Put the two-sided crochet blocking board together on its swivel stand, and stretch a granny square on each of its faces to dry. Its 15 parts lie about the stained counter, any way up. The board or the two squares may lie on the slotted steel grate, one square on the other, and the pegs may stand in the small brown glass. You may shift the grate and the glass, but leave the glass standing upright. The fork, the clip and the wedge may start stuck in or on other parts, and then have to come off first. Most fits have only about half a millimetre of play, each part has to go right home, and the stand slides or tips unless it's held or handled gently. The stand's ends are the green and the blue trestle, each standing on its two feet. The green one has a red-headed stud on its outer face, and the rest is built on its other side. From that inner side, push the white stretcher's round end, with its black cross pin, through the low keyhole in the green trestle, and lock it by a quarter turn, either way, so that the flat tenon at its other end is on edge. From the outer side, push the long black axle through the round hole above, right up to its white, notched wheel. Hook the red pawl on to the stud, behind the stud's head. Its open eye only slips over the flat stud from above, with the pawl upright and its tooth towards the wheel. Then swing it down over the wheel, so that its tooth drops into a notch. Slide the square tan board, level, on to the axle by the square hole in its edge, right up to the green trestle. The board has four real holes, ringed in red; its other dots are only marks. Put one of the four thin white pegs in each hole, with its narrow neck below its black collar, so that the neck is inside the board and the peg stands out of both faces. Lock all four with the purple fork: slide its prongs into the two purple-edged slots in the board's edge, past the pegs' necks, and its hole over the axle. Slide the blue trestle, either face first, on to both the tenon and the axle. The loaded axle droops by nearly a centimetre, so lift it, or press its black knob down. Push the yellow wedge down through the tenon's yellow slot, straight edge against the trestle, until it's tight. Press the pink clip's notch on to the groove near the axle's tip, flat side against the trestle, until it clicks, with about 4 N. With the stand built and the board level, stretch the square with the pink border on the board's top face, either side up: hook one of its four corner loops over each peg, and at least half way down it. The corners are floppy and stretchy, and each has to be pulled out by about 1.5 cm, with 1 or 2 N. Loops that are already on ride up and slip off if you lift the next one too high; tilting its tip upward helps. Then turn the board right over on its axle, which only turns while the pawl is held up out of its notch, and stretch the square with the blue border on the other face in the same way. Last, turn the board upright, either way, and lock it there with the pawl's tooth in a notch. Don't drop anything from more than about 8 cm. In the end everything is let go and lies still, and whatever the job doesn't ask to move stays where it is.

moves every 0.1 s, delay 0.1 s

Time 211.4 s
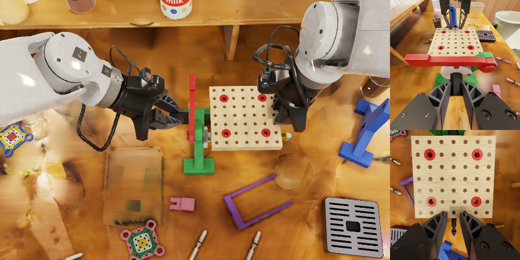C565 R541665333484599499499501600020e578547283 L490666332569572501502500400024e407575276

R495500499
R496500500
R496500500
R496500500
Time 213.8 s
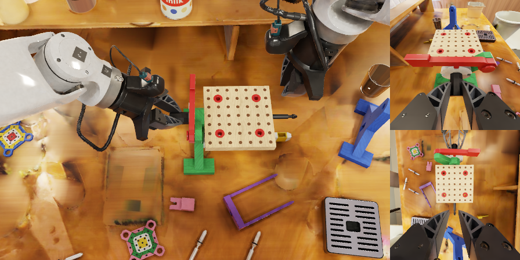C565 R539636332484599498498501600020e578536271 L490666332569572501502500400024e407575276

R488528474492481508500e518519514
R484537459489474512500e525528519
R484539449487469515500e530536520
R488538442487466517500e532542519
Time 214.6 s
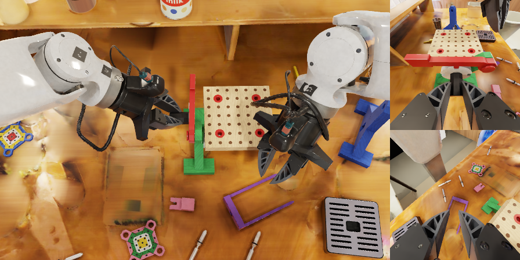C565 R533661297470583452424509564020e597561281 L490666332569572501502500400024e407575276

R510514469496481511500e519529498
R506508482498490507500e512517497
R503503493499497502500e505507498
R501501498
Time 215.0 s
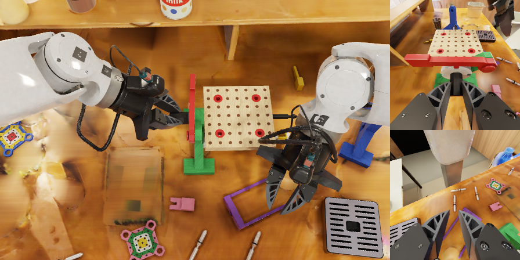C565 R536665286471576442411501545020e604571281 L490666332569572501502500400024e407575276

hold
hold
hold
R501507500
R501512500
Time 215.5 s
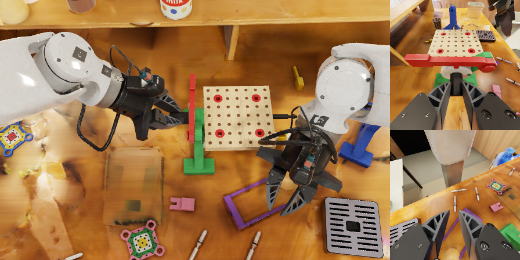C565 R536666286472576442411501545020e604571281 L490666332569572501502500400024e407575276

R500515500
R501516500
R501515500
R501514500
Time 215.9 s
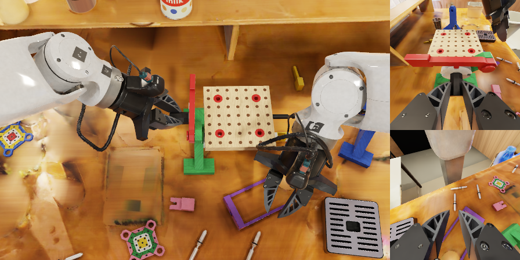C565 R536671286471576442411501545020e603574283 L490666332569572501502500400024e407575276

R501513500
R502509500
R501508501
R501509501
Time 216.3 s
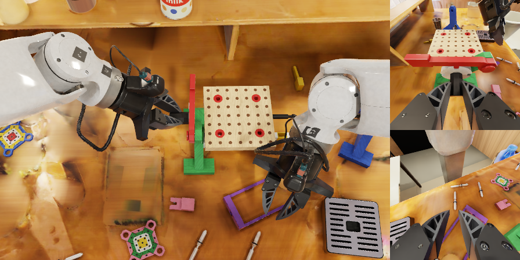C565 R536676286472576442411501545020e602576284 L490666332569572501502500400024e407575276

R501509500
R501509500
R501508500
R502507500
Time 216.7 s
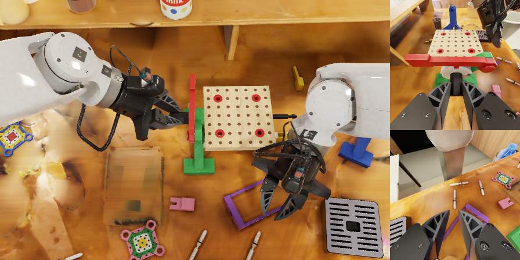C565 R536679286471576442411501545020e602578285 L490666332569572501502500400024e407575276

R502507500
R501506500
R501506500
R501506501
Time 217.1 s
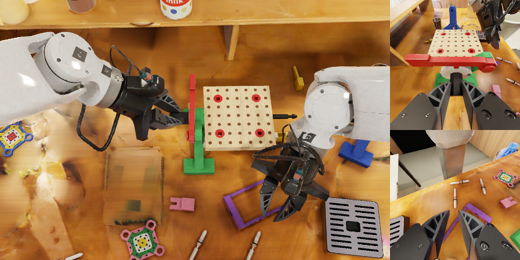C565 R536681286471576442411501545020e601579286 L490666332569572501502500400024e407575276

R501506500
R501505500
R501505500
R502506500
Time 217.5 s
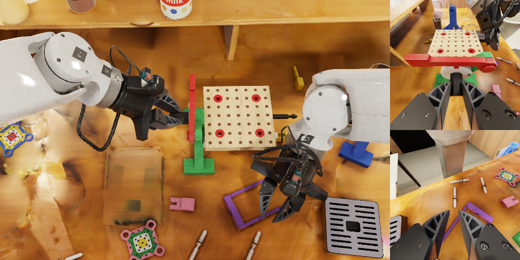C565 R536683286471576442411501545020e601580287 L490666332569572501502500400024e407575276

R502506500
R501506500
R501506501
R501504500
